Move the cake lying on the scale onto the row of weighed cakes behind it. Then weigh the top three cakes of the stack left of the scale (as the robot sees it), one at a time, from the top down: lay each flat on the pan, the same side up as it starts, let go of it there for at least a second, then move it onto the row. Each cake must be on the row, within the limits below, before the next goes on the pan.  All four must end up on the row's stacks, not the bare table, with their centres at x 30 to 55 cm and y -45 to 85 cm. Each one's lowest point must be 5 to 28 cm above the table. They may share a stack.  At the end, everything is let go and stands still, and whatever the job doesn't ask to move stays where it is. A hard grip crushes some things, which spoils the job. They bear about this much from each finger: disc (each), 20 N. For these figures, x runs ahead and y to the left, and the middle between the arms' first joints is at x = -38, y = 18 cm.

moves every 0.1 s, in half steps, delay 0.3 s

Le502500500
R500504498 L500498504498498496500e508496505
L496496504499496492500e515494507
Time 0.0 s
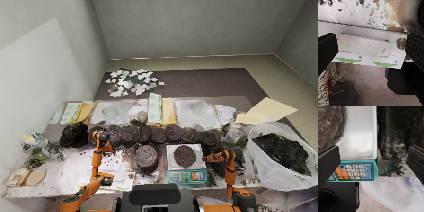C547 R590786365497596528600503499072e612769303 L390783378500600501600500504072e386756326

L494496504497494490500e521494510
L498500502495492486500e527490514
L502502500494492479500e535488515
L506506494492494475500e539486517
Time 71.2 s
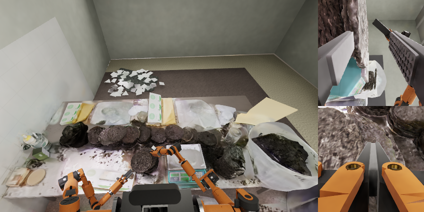C547 R470804397449576540562500578000e568766316 L433807355566500575501400500041e359742328

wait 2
L500504500500506498500e502498502
L502512500500518496500e504496506
L500520500502530498500e507490511
L496524500502536502500e507488513
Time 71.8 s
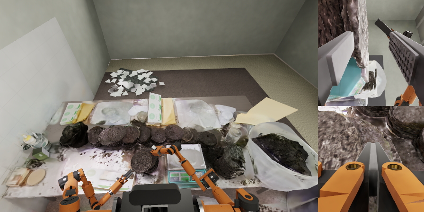C547 R470802397449576540562500578000e568766317 L433808355567500574500400500041e360741329

L494524500500534504500e507488513
L494516502500522502500e505494508
L498506502500508502500e502500502
hold
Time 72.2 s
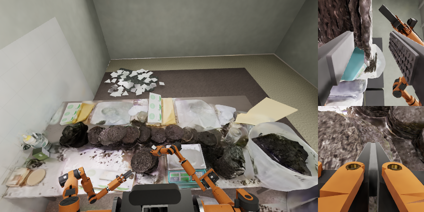C547 R470802397449576540562500578000e568766317 L432813355583500556500400500041e360740330

hold
hold
hold
R506492500500500498540 L510500505
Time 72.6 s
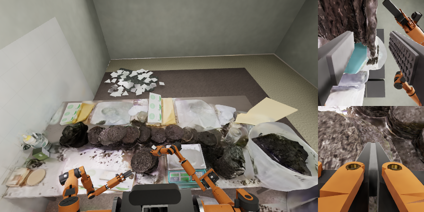C547 R470802397449576540562500578000e568765317 L432813355585501553501400500041e361739332

R510482503500500498540 L517500509
R510478505502500500540 L519500512
R510478503500500500540 L519500512
R512480503500500500531 L521500512
R512480505500500500518 L521500514
R512480503500500500506 L521498514500500498495
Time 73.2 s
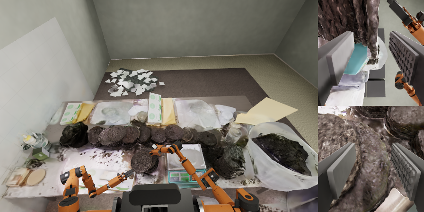C547 R472799397450577540562500578054e569765318 L435814357585501552501400501041e363739333

R510478503 L519500512500500500495
R510480503 L519500512500500500493
R510480505 L519500514500500500493
R510478505 L513498507500500500493
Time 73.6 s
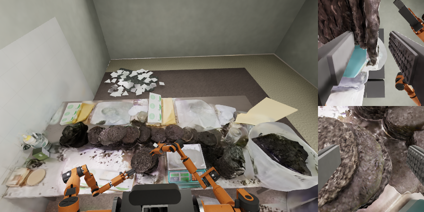C547 R475794398450577540562499578071e570764320 L440814360585501552501400501037e365738334

R512478503 L504496502500500500493
R512478503 L500498500500500500493
R510480503 L500498500500500500493
R510480503 L500498500500500500493
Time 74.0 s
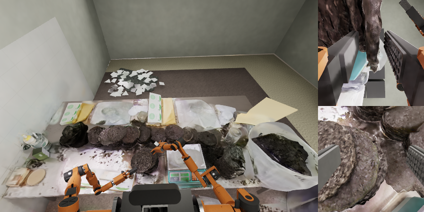C547 R477789399450577540562499578071e571763322 L443813362585501552500400501027e367738335

R510480503 L500498500500500500493
R512478505 L500496500500500500493
R512478503 L500496500500500500493
R510478503 L500498500502500500494
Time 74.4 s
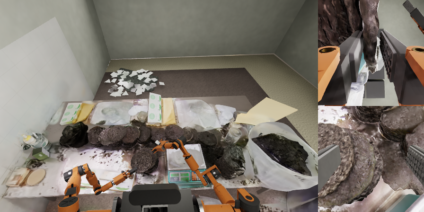C547 R479785400450577540562499578071e572761324 L443813362585500552500400501016e367738335

R510480503
R506488502
R506490502
R508486503
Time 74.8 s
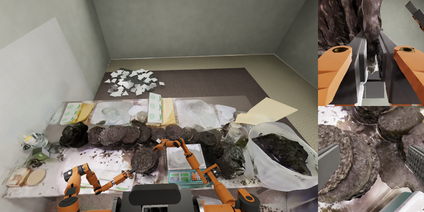C547 R481781400450577540562499578071e572760325 L443812362585500552500400500009e367737335

R506488502
R508486503 L500490500
R510480503 L500478500
R510478503 L500474500
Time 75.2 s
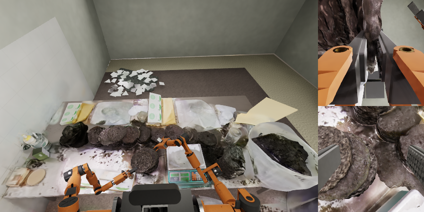C547 R483778401450577540562499578071e573759327 L443812362585500552500400500009e366737336

R510478503 L500474502
R512480505 L500474502
R512480505 L500474500
R506488500 L500486500
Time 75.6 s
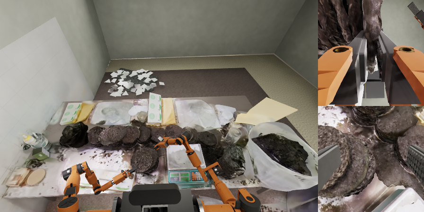C547 R485774401450577540562499578071e574758329 L443807362585500552500400500009e365733337

R500496500
hold
hold
L532498498e518508503
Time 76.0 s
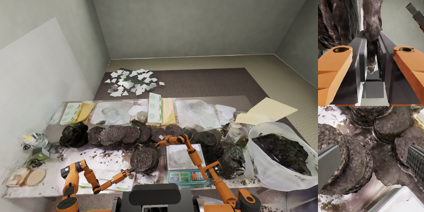C547 R487771402450577540562499578071e574756330 L443804362585500552500400500009e366731339

L615496493504502494500e563530509
L700484481509504487500e614554509
L739468464509502485500e638558503
L720458455505502486500e629546496
L645466465501502490500e587528493
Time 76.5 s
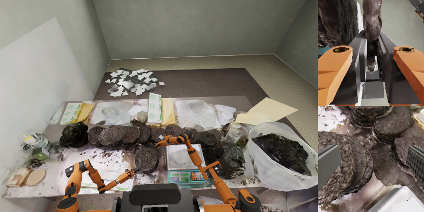C547 R487771402450577540562499578071e574756330 L466803360586495551497400495009e376735340

L555484486e535512495
L508498497
hold
hold
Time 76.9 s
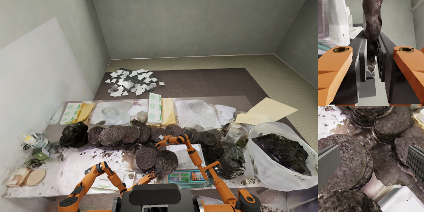C547 R487771402450577540562499578071e574756330 L498796353586487550489401493008e395742340

hold
L524510502500496500500e517514491
L586534505500488504500e557544466
L646552503497478510500e599568439
L667556499489472511500e618572421
L645550497483474509500e608556420
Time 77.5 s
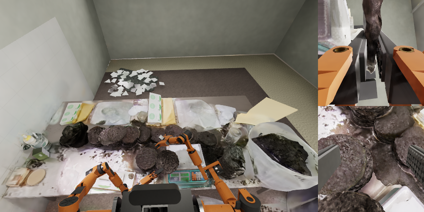C547 R487771402450577540562499578071e574756330 L506800355583489554492401492008e402747335

L591532495486484505500e571532443
L535512495494494502500e526512478
L504504498
hold
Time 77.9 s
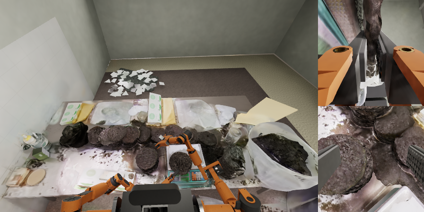C547 R487771402450577540562499578071e574756330 L535810354574500568500400500008e420757323

hold
hold
L500500500500500500529
L500500500500500500529
L500500500500500500520
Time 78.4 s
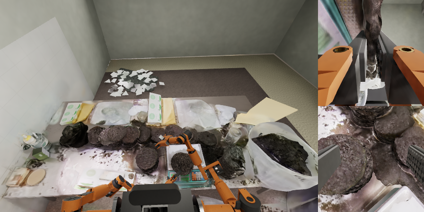C547 R487771402450577540562499578071e574756330 L536811354573500568500400500008e423759321

hold
hold
hold
hold
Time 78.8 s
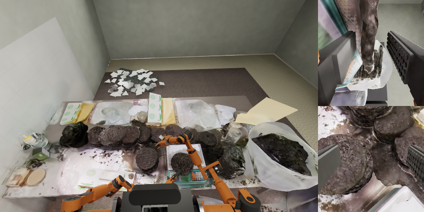C547 R487771402450577540562499578071e574756330 L536811354573500568500400500036e423759321

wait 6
L500500500500500500495
L500500500500500500495
L500500500500500500493
L500500500500500500493
L500500500500500500493
L500500500500500500493
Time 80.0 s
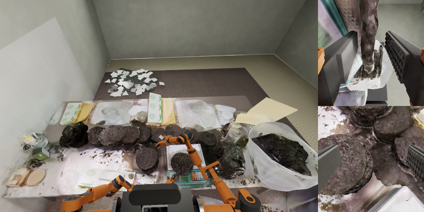C547 R487771402450577540562499578071e574756330 L536811354573500568500400500031e423759321

L500500500500500500493
L500500500500500500493
L500500500500500500493
L500500500500500500493
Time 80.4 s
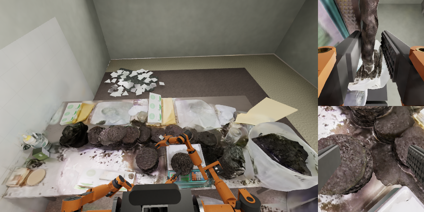C547 R487771402450577540562499578071e574756330 L536811354573500568500400500019e423759321

L500500500500500500494
hold
hold
hold
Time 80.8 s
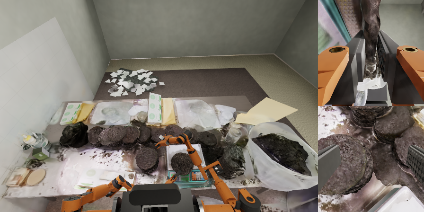C547 R487771402450577540562499578071e574756330 L536811354573500568500400500009e423759321

hold
L500488500
L500478500
L500476502
L500474502
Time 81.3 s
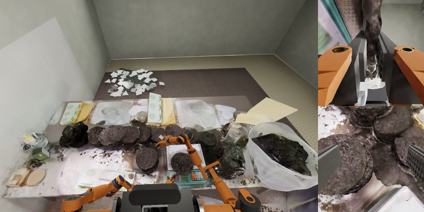C547 R487771402450577540562499578071e574756330 L536810354573501568501400500009e422758322

L500474500
L500474500
L500486502
Le490506497
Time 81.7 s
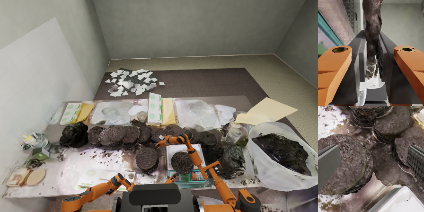C547 R487771402450577540562499578071e574756330 L536804354573500568500400500009e421756324

Le490506495
hold
hold
hold
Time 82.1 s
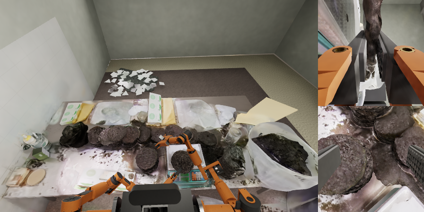C547 R487771402450577540562499578071e574756330 L536802355573500569500400500009e420756326

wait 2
L479500514498496500500e489496507
L419498556498484498500e464484525
L341492608498468496500e434468547
L272480645500454498500e409448563
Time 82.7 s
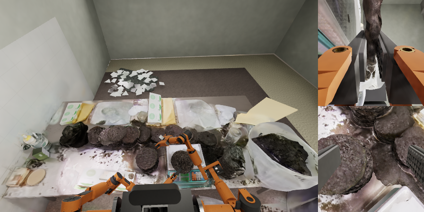C547 R487771402450577540562499578071e574756330 L534802355572501569500400501009e416755328

L219460659504446500500e392430568
L189434650508440501500e385416563
L188412622514440503500e390412550
L217402584518444503500e403416537
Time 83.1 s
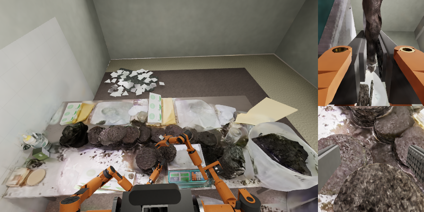C547 R487771402450577540562499578071e574756330 L488797384546499589497400501009e401745337

L277410551516456505500e426430522
L368442524510474505500e453454512
L451476508504490500500e482482503
L494496502
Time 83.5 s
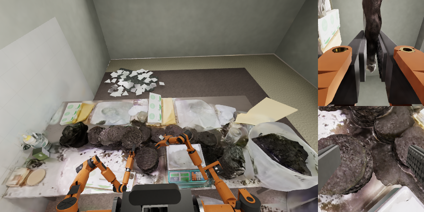C547 R487771402450577540562499578071e574756330 L433781402510491599501400491009e382731345

hold
hold
hold
L496508506e496502498
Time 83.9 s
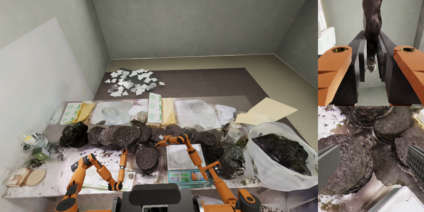C547 R487771402450577540562499578071e574756330 L421775404503488599503401488009e377726346

L486530521500504498500e487508493
L469556540498510496500e475514486
L448576554496512496500e464518479
L429590563494510498500e460524473
L411596561490510501500e460524471
L397592556488508505500e460520471
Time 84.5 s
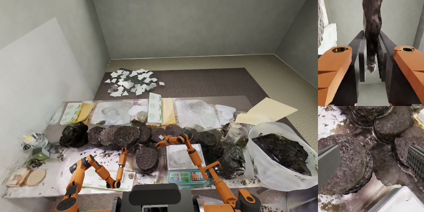C547 R487771402450577540562499578071e574756330 L415786412509489599498401489009e373729344

L394578548488504505500e464520473
L409562533490502505500e474516478
L442536518494500506500e485510487
L480512504e492502495
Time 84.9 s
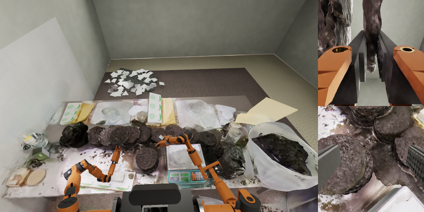C547 R487771402450577540562499578071e574756330 L395806425515498599498400498009e365733338

hold
hold
hold
hold
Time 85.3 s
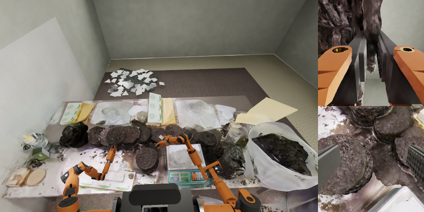C547 R487771402450577540562499578071e574756330 L387810427515501599500400500009e362734336

L500500500500500500540
L500500500500500500540
L500500500500500500537
L500502500500500500518
L500500500500500500507
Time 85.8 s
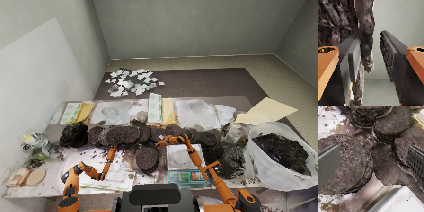C547 R487771402450577540562499578071e574756330 L387810427515500599500400500040e362734336

hold
hold
hold
hold
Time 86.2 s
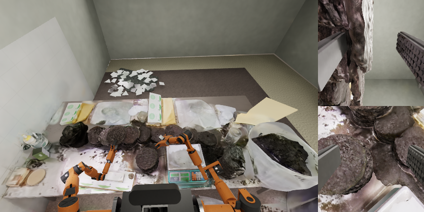C547 R487771402450577540562499578071e574756330 L387810427515501599500400501056e361734335

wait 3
L496504470e490502493
L488506401e468506477
L477502354e452508466
L475498384e462504471
L486498453e483502487
L497498492
hold
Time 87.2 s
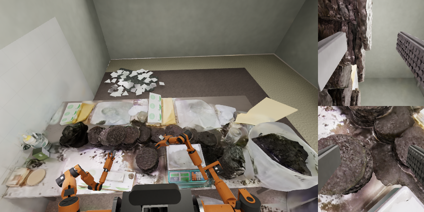C547 R487771402450577540562499578071e574756330 L383811403515501599500400501056e356735331

hold
hold
hold
hold
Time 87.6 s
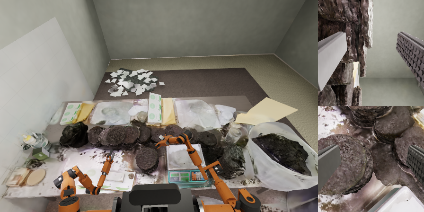C547 R487771402450577540562499578071e574756330 L383811402515501599500400501056e354735330

hold
hold
hold
hold
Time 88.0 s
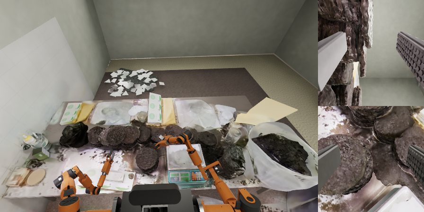C547 R487771402450577540562499578071e574756330 L383810402515501599500400501056e354735330

hold
hold
hold
hold
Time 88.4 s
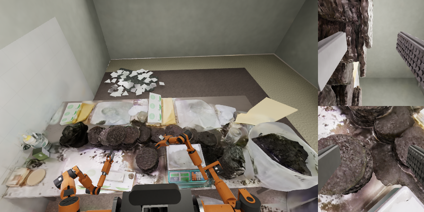C547 R487771402450577540562499578071e574756330 L383810402515501599500400501056e354735330

done
